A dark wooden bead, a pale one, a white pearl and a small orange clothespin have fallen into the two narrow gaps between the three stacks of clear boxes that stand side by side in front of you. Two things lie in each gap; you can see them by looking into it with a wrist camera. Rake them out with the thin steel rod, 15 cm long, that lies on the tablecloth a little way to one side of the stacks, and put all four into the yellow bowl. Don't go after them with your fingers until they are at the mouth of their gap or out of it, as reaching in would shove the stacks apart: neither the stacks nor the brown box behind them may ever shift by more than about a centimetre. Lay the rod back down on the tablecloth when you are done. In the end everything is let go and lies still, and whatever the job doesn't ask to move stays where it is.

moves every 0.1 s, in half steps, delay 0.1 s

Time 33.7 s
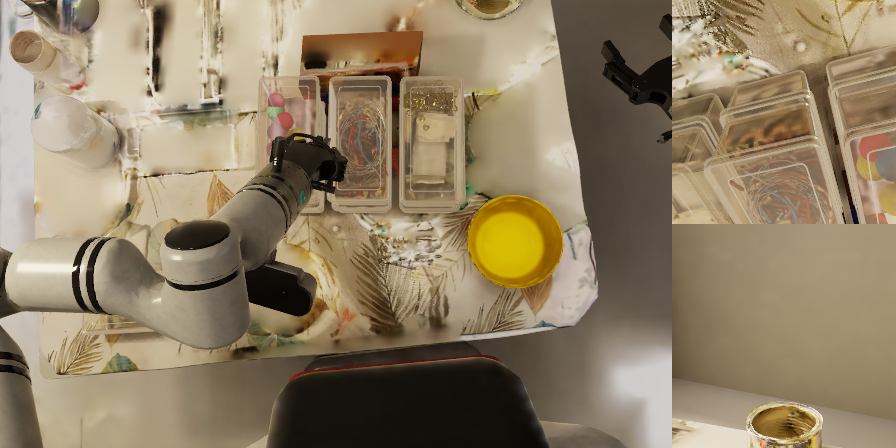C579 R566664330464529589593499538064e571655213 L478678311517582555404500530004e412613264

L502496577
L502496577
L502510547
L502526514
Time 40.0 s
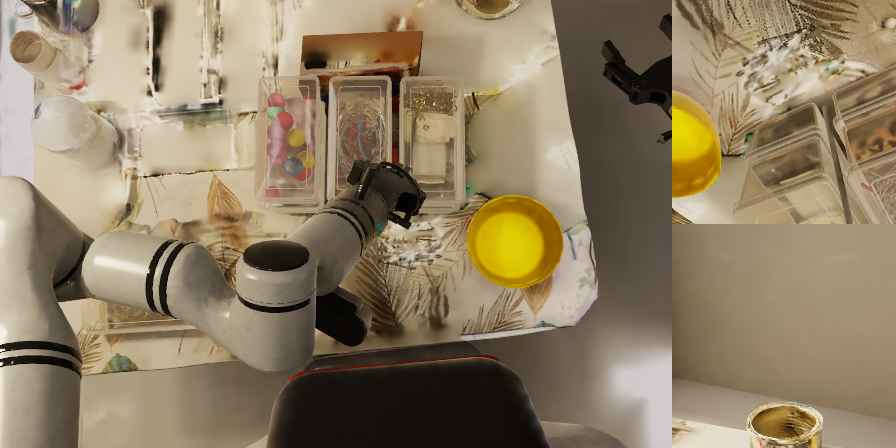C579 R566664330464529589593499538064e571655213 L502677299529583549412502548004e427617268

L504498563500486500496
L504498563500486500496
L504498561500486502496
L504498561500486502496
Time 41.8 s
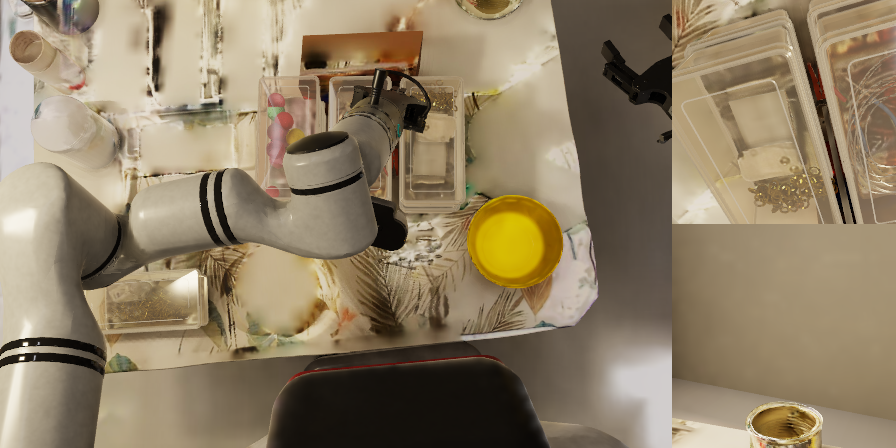C579 R566664330464529589593499538064e571655213 L501679322517583553405501530004e435615270

L499512508
L499512506
L498516502
L498512486
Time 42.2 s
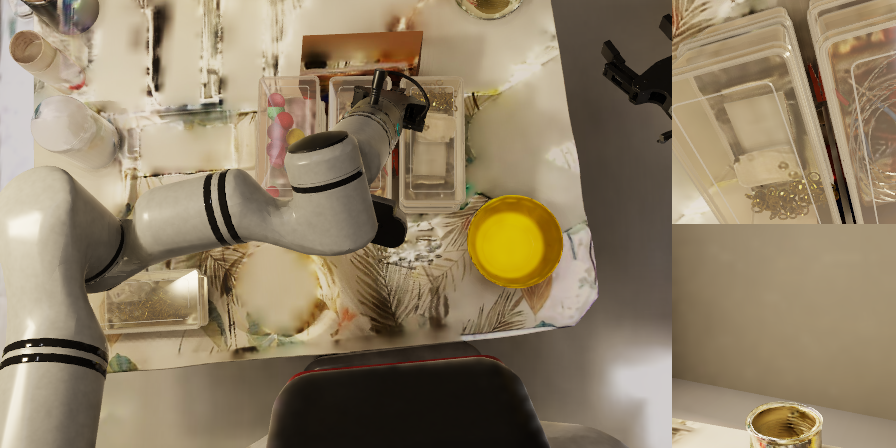C579 R566664330464529589593499538064e571655213 L501682323517583553405501530004e435617269

L497504473500504500496
L500502468500508500496
L496500471500508500496
L496500471500508500496
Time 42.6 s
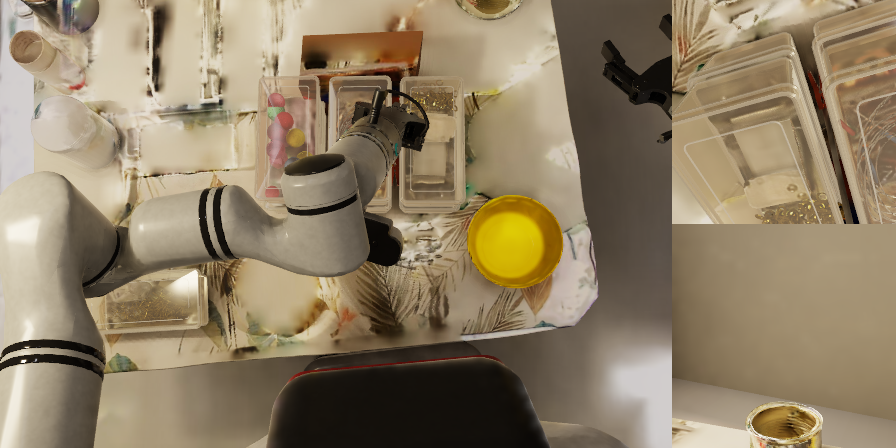C579 R566664330464529589593499538064e571655213 L502682318520583552406501534004e433618269

L496500469500508500496
L496500469500506500496
L496500471500506500496
L498500469500508500496
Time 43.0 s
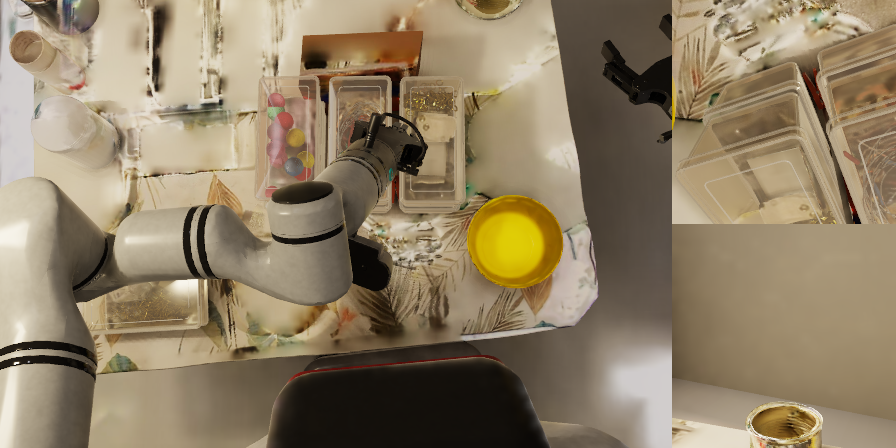C579 R566664330464529589593499538064e571655213 L502682311523583551408502539004e430619268

L498500469500508500496
L498500469500508500496
L496502469500506498496
L496502469500506498496
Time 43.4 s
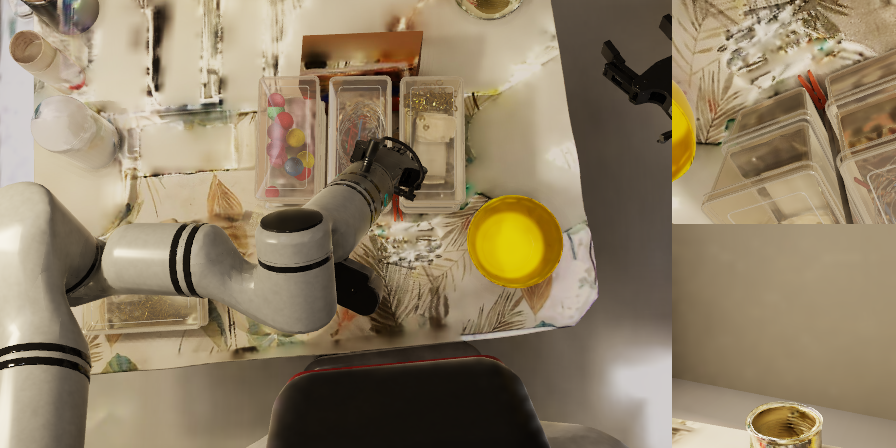C579 R566664330464529589593499538064e571655213 L502682304527583549410503544004e428620267

L496502469500508500496
L500500472500508500496
L500500470500506500496
L500500470500506498496
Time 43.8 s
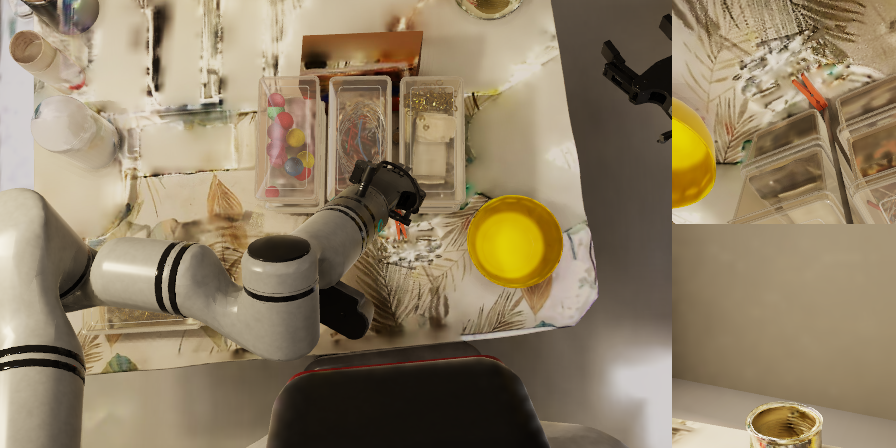C579 R566664330464529589593499538064e571655213 L502682298530583548413503549004e425621266

L500500468500508498496
L500500468500506498496
L502500470502506498496
L500500482
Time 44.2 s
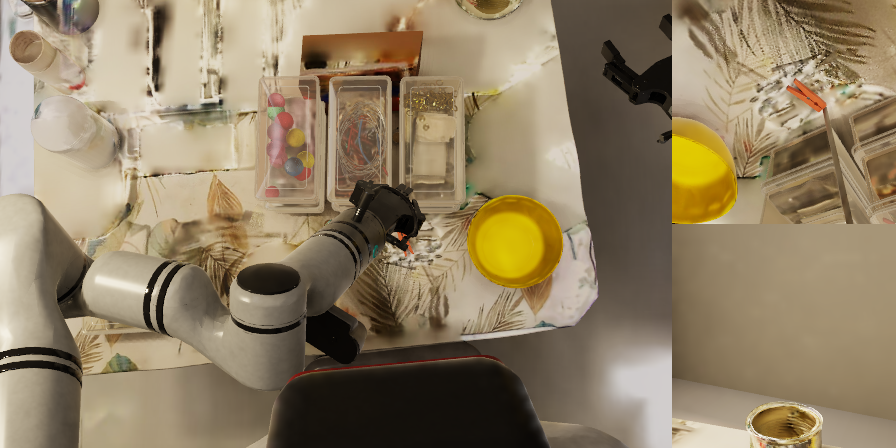C579 R566664330464529589593499538064e571655213 L503682292534582546416504553004e424622265

L501500494
hold
hold
L498488502
L497476506498498502496
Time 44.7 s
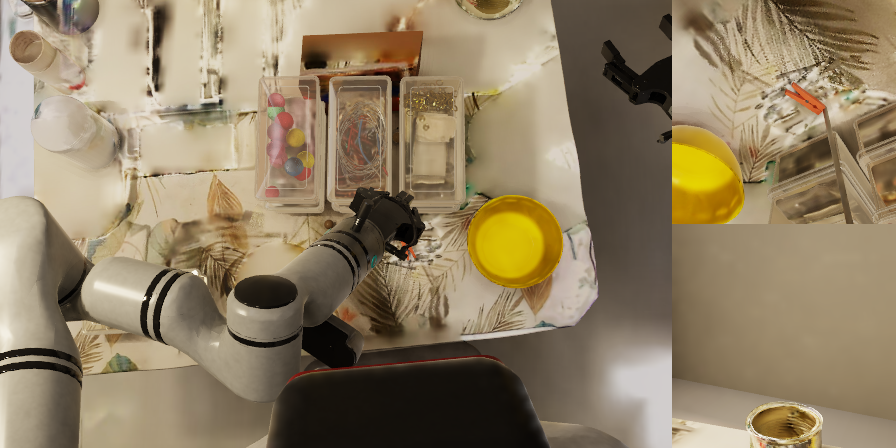C579 R566664330464529589593499538064e571655213 L503682290534582546416504554004e424622265

L496474516499498504496
L495478522501496504496
L496488534502492502496
L499494540500490502496
